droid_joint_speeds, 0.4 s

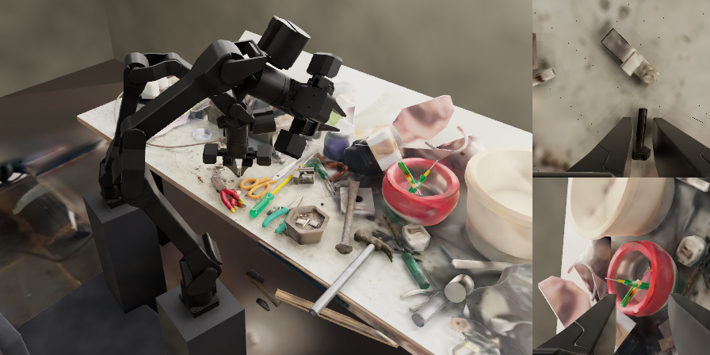R joints -20 65 97 -66 0 68, 267 -314 402, 78 -28 -56, -62 -17 -77, 24. L joints -24 109 68 -46 -11 -74, 324 111 13, 12 16 -98, 77 -63 0, 8. Camera -316 -891 872, 48 65 -59, 81 -59 0

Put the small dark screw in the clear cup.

[0.00, 0.00, 0.00, 0.00, 0.00, 0.00, 0.71, -0.03, -0.08, 0.09, -0.17, 0.00, -0.03, 1.00]
